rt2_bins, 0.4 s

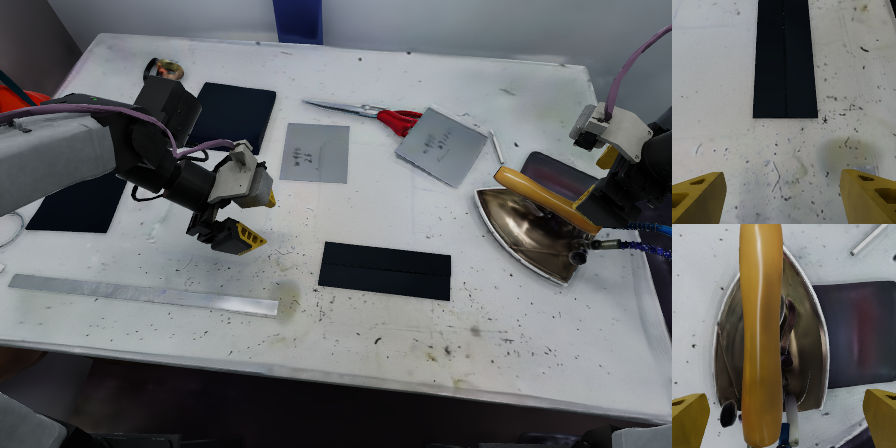R 361 -364 163, 28 21 -94, 81 -57 11, 79. L 313 103 124, -8 -73 -67, -99 10 1, 60. Camera 51 -10 600, 48 1 -88, 2 -100 0

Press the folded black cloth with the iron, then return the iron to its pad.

0 124 124 142 128 127 128 38 128 128 128 128 128 128 92
